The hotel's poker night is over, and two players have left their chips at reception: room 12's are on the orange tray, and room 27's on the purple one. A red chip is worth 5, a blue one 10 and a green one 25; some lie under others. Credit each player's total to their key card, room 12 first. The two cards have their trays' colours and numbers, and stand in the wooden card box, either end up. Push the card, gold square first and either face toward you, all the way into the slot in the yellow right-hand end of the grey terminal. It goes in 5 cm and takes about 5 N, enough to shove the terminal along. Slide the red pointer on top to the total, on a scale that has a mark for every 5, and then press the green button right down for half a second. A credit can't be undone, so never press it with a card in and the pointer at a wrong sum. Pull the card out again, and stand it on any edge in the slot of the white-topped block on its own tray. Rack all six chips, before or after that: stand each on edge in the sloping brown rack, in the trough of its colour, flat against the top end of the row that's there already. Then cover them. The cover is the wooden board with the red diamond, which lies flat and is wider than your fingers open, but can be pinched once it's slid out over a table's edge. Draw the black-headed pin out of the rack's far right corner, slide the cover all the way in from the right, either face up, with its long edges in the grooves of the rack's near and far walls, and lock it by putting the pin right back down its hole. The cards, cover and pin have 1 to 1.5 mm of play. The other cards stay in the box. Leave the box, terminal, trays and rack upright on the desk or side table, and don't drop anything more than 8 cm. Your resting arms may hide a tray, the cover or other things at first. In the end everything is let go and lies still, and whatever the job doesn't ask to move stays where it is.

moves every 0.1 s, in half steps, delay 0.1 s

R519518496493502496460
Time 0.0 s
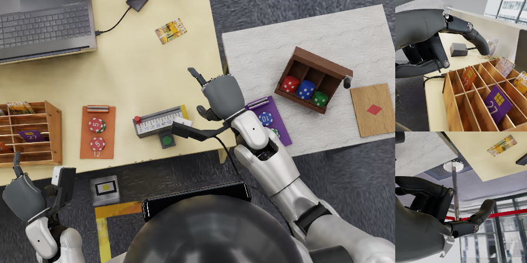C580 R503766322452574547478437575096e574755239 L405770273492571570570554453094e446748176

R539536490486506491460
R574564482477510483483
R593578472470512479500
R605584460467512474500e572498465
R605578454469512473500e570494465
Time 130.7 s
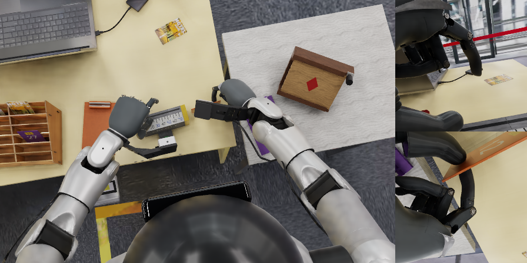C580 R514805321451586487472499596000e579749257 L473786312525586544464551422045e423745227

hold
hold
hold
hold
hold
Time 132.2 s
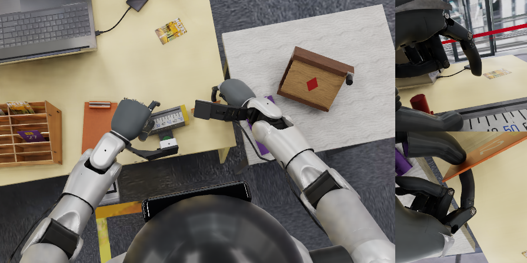C580 R514805321452587487472499596000e578749257 L473790311525587543464550421046e425745228

L499506504
L500500500
L500500500
hold
hold
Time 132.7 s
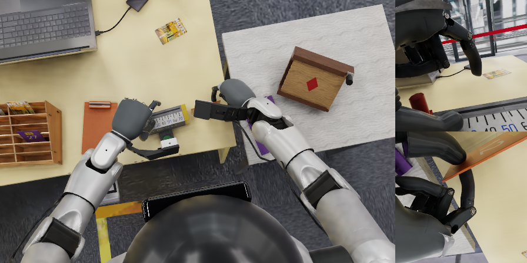C580 R514805321452587487472499596000e578749257 L474790311525586544465550421046e426745228

hold
L496506499
L495510497498500502500
L497510497
L497510497
L497510497
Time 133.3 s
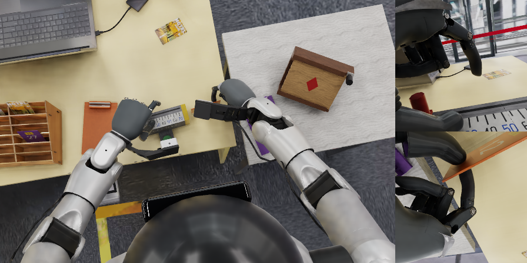C580 R514805321452587487472499596000e578749257 L474790311526586544465551421046e426745228

L497510497
L497510495
L497510495
L497510495
L497510495
R494500499 L497510495
R490500500500502502500 L497510495
R486502499 L497510495
R490502500 L497510495
R490500500 L497510495
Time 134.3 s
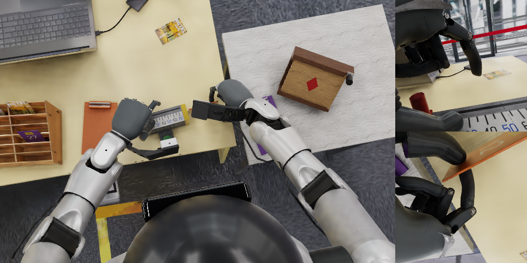C580 R512806321451586487473499596000e577749257 L474790312525586544465551421046e426745228

R488498497 L497510495
R488498497 L497510495
R488498497 L497510495
R486500497 L497510495
R485500494 L497510495
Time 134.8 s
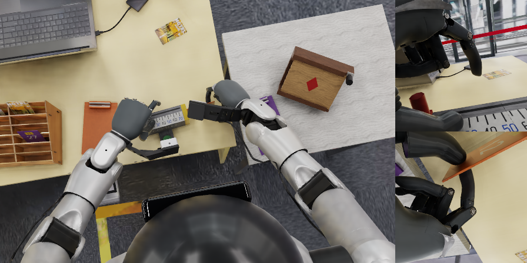C580 R510806321451586487473499596000e575749257 L474790312525586544465551421046e426745228

R485498494 L497510495
R486498497 L497510495
R486498497 L497510495
R486498497 L497510495
R484498496 L497510495
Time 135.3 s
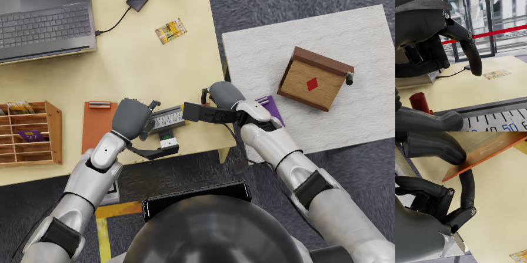C580 R507806320451586487473499596000e573749257 L474790312525586544465551421046e426745228

R484498496 L497510495
R485498494 L497510495
R483498494 L497510495
R481498494 L497510495
R481498494 L497510495
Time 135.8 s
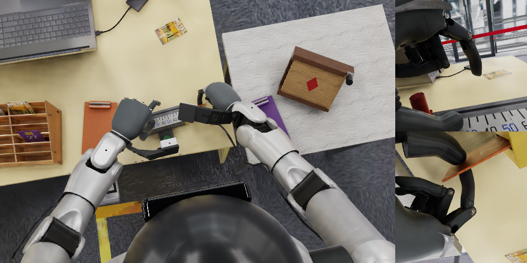C580 R504806319451586487474499597000e571749257 L473790312525586544465551421046e426745228

R481498494 L497510495
R483498494 L497510495
R483498494 L497510495
R483498494 L497510495
R483498494 L497510495
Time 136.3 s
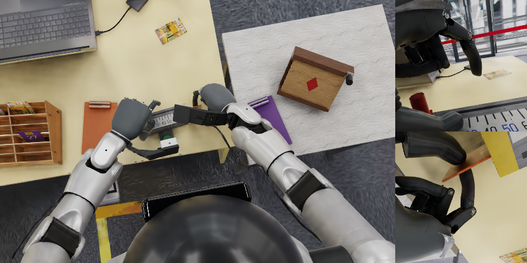C580 R501806318451586487474499596000e569749257 L473790312525586544465551421046e426745228

R483498494 L497510495
R483496494 L497510495
R487496495 L497510495
R489496495 L497510495
R489496493 L497510495
